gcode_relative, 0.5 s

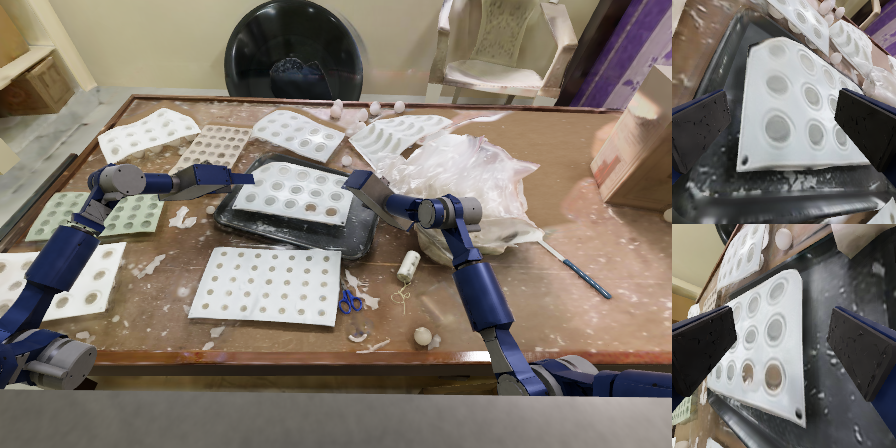R 702 -46 89, 74 35 -57, -17 -72 -67, 66. L 735 263 90, 63 -52 -57, -20 -82 53, 82. Base. Camera 116 0 657, 65 1 -76, 1 -100 0

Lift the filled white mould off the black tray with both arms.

T1 G91 G1 X44.4 Y17.9 Z-35.4 A-0.3 B-0.4 C-0.1 S52.5
T2 G91 G1 X36.8 Y-13.7 Z-36.8 A-0.5 B-0.2 C0.5 S67.9
